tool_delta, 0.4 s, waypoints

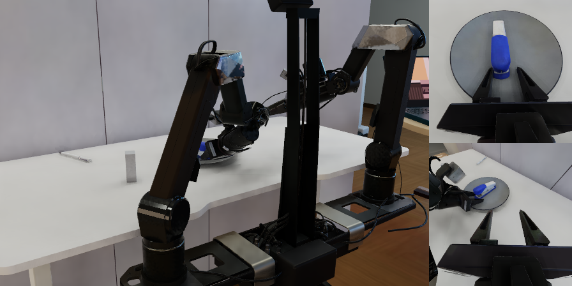R 162 259 1246, -91 37 17, 18 -1 98, 57. L -7 369 1153, -50 55 67, 81 1 59, 51. Camera 386, 0 28 96, 100 0 0

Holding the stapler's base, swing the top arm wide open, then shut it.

R501500500500500500501 L503500498499501499501
